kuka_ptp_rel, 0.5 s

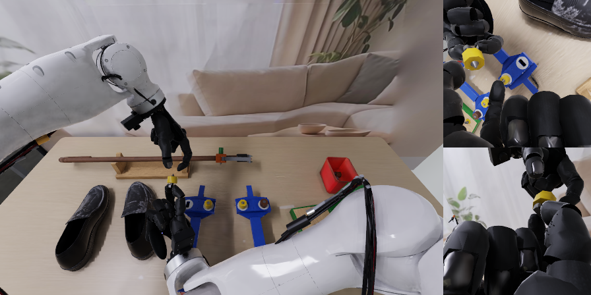R joints -29 -84 -34 -94 -143 -42 66, 412 113 224, 89 -22 40, -36 -88 31, 6, tips -2 -143 196, 14 -153 193, -4 -124 119, -5 -129 104, 21 -117 96. L joints 9 -64 -9 -56 -10 -18 -81, 454 119 254, -87 -16 -46, 49 -27 -83, 40, tips -24 132 205, -1 176 197, -4 128 108, 4 136 94, 15 128 80. Camera 161 -10 622, 70 1 -72, 0 -100 -1

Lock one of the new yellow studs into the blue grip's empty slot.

R: PTP_REL {A1 0.65, A2 -0.55, A3 -0.76, A4 0.16, A5 1.20, A6 0.56, A7 0.77}
R: GRIP(0.0)
L: PTP_REL {A1 -2.18, A2 0.13, A3 4.38, A4 0.04, A5 -3.00, A6 -0.24, A7 1.84}
L: GRIP(39.4)
